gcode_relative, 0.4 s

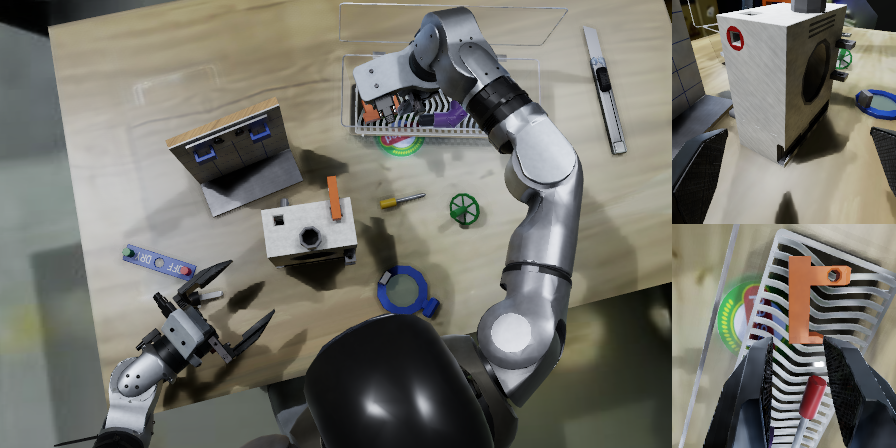R 344 -206 62, 3 26 -96, 99 -16 -1, 26. L 202 94 89, 24 -96 -15, -97 -25 1, 80. Camera 100 19 931, 15 -8 -99, -46 -89 0

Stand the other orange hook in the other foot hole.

T1 G91 G1 X0.5 Y2.8 Z-10.8 A0.0 B0.0 C0.0 S26.5
T2 G91 G1 X0.0 Y0.0 Z0.0 A0.0 B0.0 C0.0 S80.5
